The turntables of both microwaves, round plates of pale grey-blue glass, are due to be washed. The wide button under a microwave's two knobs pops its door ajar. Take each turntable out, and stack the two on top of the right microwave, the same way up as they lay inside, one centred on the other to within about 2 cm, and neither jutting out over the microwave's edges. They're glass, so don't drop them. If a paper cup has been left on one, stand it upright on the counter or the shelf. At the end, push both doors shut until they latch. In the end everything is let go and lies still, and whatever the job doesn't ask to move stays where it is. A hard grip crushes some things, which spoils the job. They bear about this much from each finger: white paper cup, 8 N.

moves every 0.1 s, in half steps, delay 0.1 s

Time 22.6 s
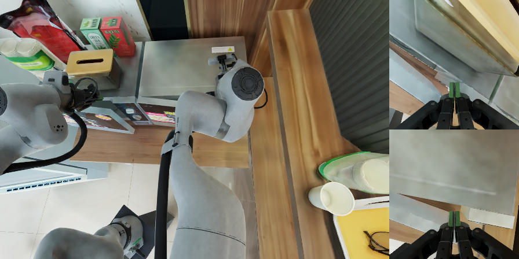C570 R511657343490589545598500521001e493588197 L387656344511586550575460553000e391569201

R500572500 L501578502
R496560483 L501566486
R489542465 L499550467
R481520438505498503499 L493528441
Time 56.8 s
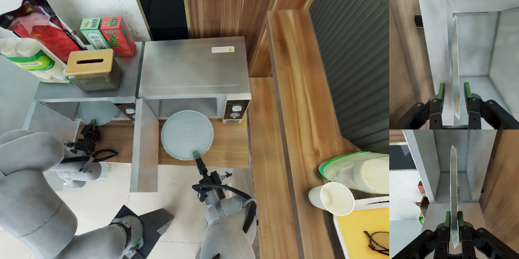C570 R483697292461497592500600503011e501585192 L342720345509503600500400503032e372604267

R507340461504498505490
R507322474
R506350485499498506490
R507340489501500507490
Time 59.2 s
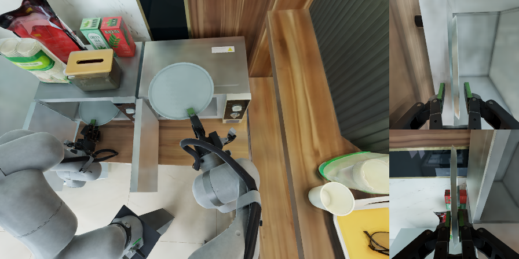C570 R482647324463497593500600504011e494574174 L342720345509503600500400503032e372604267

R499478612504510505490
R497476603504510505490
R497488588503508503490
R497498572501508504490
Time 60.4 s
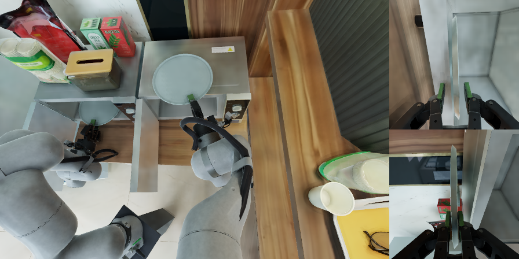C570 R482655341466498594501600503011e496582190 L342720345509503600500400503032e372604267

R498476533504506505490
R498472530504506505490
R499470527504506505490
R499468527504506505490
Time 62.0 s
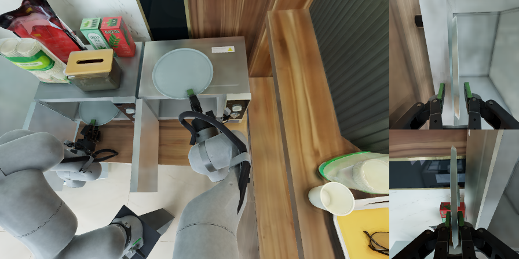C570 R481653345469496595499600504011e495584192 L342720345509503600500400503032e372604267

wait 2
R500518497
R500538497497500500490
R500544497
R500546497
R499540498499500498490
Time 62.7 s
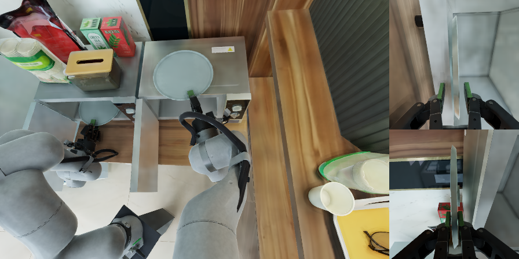C570 R482657345469498595499600502011e495585193 L342720345509503600500400503032e372604267

R499534498
R499524498
R499516498502498499490
R499510498502498499514
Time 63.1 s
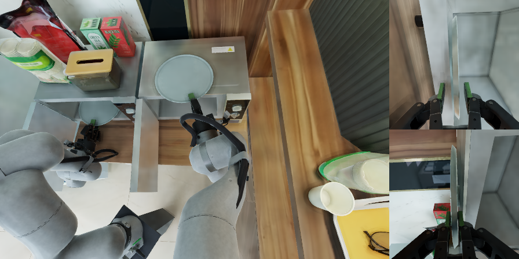C570 R482660345469499595499600501011e495586195 L342720345509503600500400503032e372604267

R499510498
R497510497
R498520494499500498491
R498528491497500497485
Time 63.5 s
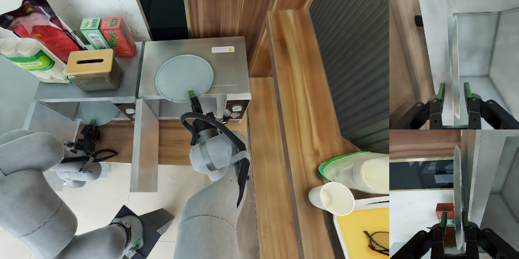C570 R482658346469497595498600503021e495586195 L342720345509503600500400503032e372604267

R497530490497500497489
R498522491
R499506496
R500504497
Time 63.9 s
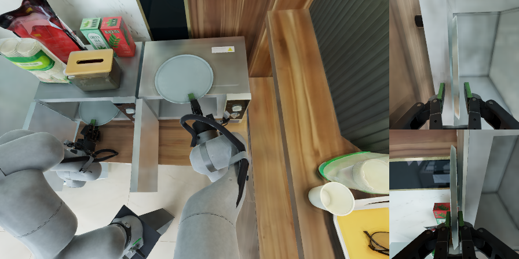C570 R482661345469498595500600502011e495586195 L342720345509503600500400503032e372604267

R500504497
R500504497
R500504497
R500504497
R500504497
R500504497498500501519
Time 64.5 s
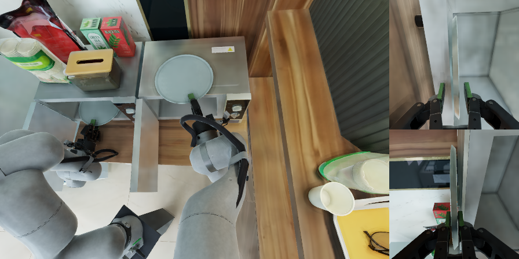C570 R481661345469498595500600502011e495586195 L342720345509503600500400503032e372604267

R500504497498500501519
R499502498498500501516
R500500500498500501508
hold
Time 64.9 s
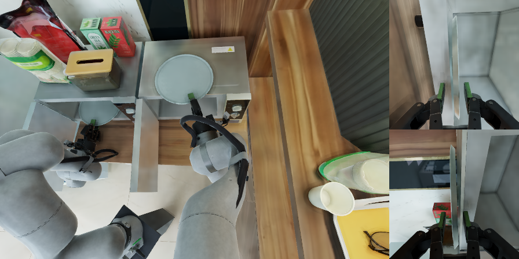C570 R481661345469498595500600502029e495586195 L342720345509503600500400503032e372604267

hold
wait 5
R500500500500500500519
R500500500500500500519
R500500500500500500515
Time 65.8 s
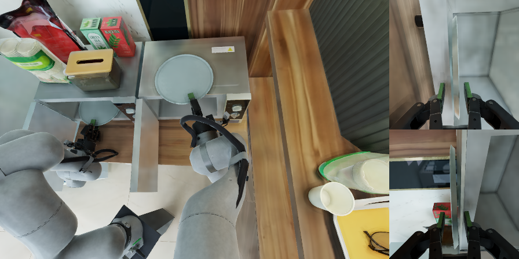C570 R481661345469498595500600502041e495586195 L342720345509503600500400503032e372604267

R500500500500500500507
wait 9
R506500479
R512500461
R518500449
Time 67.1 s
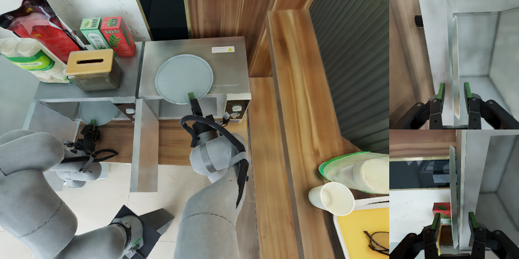C570 R482662344469499595500600501048e495585194 L342720345509503600500400503032e372604267

R520496445
R518492449
R514492455
R510492461
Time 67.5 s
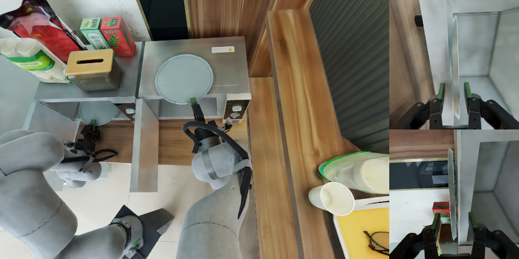C570 R484662338470499595499600501048e495583191 L342720345509503600500400503032e372604267

R508494465
R507494468
R506494469
R507494471
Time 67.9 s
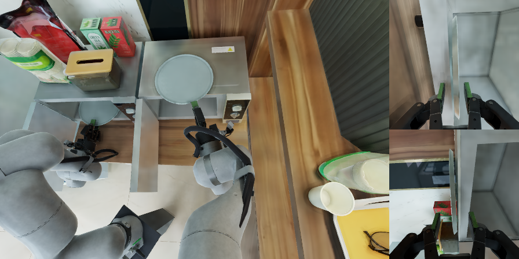C570 R485662335470499595499600500048e496581188 L342720345509503600500400503032e372604267

R505494478
R503494482
R501496489
R500496490
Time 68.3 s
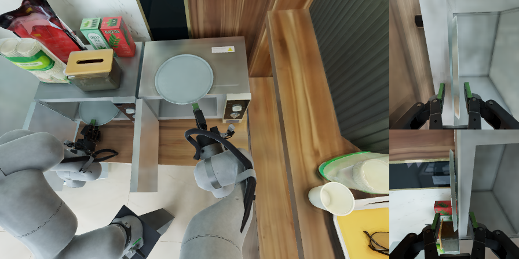C570 R486662333470499596499600500048e496580187 L342720345509503600500400503032e372604267

R501496492
R501496492
R501498492
R501498494
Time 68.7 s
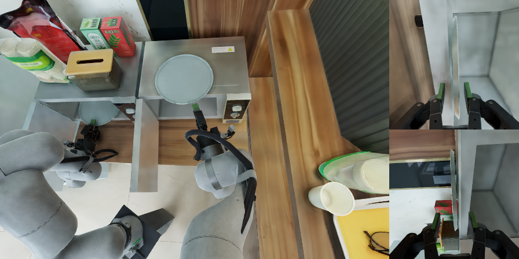C570 R486662332470498595499600502048e496580187 L342720345509503600500400503032e372604267

hold
hold
hold
hold
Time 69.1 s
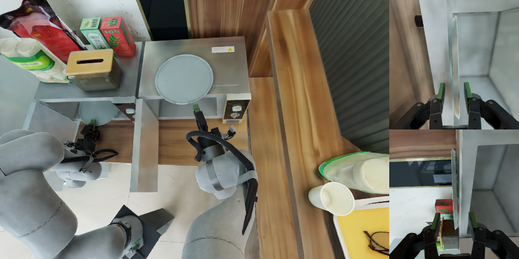C570 R486661332469498595499600502048e496580186 L342720345509503600500400503032e372604267

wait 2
R487486485491496486491
R476472468484494471491
R469456453479492458486
R464442444475492451492
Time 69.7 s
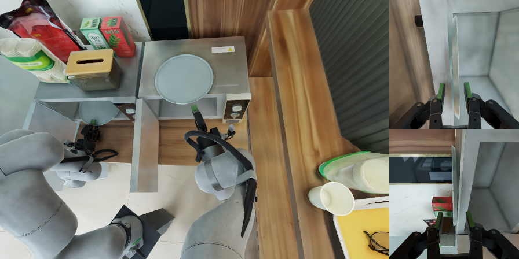C570 R484660329466506594509600497037e495578182 L342720345509503600500400503032e372604267

R462438438474492449487
R462442435474492449492
R464450437474492449487
R463456440473492452492
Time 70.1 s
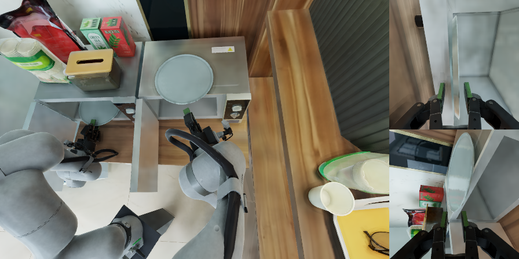C570 R478650321465527590536592487020e491572170 L342720345509503600500400503032e372604267

R462462444475490453489
R457464447476488455494
R451472452479486455491
R444478453480484457495
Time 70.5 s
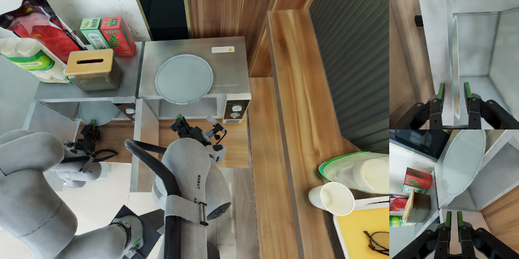C570 R472644313466546582560577481008e489570161 L342720345509503600500400503032e372604267

R438488455483480457494
R433494456484478459500
R429504460487474462500
R426508463489472465500
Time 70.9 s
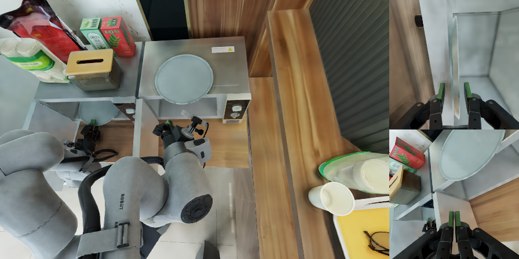C570 R461643307468561572580559486001e487569156 L342720345509503600500400503032e372604267

R422514468491468466500
R422518474490464469500
R421520477489462470498
R419518481490462472498
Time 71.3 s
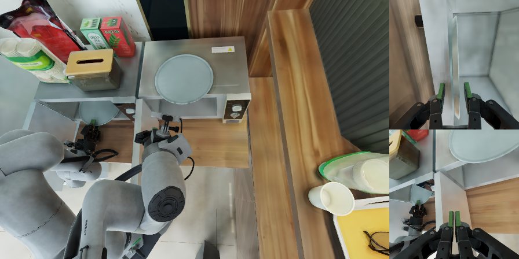C570 R448646301467570563591542501001e486569154 L342720345509503600500400503032e372604267

R416516483490462472498
R411512490490460472498
R408512495488460473498
R408512501488460473498
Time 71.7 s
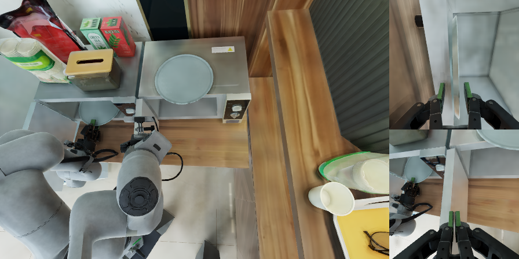C570 R435650295468579552595525520001e484569154 L342720345509503600500400503032e372604267

R407514506488460473498
R404516509488460473498
R405528511490462475498
R406540512489466478498
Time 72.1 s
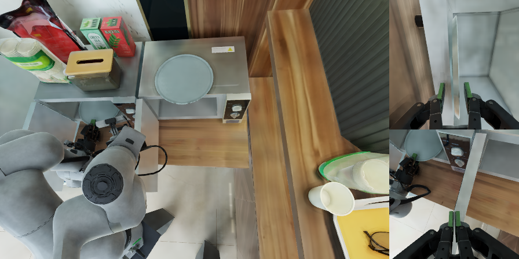C570 R423654291473587541591510540001e483570159 L342720345509503600500400503032e372604267

R426532517491476486498
R447550520493486495498
R465564524496494501498
R475562523
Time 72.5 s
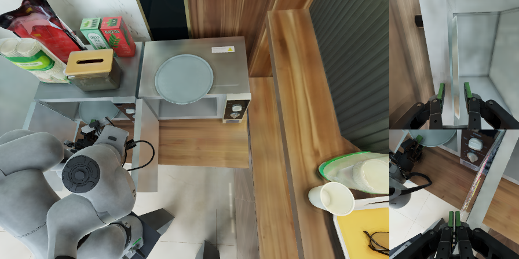C570 R417661290476590535587504549001e482572166 L342720345509503600500400503032e372604267

R495558522
R515552519502502506498
R547532516504506505498
R571514514505508503498
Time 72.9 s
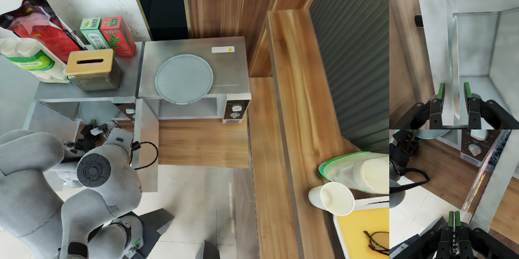C570 R419670291476591534587505548001e483573169 L342720345509503600500400503032e373604267

R573502513504508505498
R583494510505514503498
R588492506505518503498
R592492505507522502498
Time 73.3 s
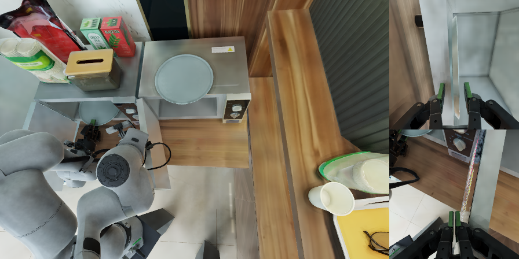C570 R431672293478591536590504543001e484572167 L342720345509503600500400503032e373604267

R571492501505518503498
R572492506505520503498
R574490512504522505498
R582488518504524505498
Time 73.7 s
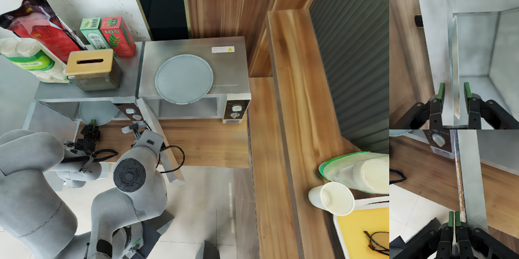C570 R444672293483591539593503536001e485571164 L342720345509503600500400503032e373604267

R565488516504520505498
R569490521505518503498
R573488526507518505498
R582488531507520505498
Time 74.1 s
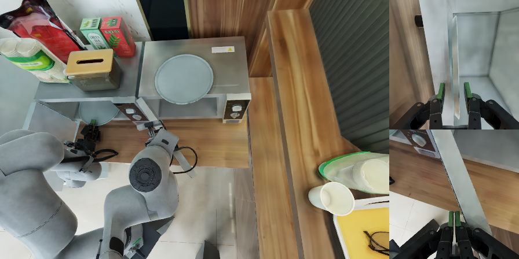C570 R455672294486590540596502528001e487571163 L342720345509503600500400503032e373604267

R565488529505518503498
R566488536505516503498
R567488544507516502498
R574488553507518502498
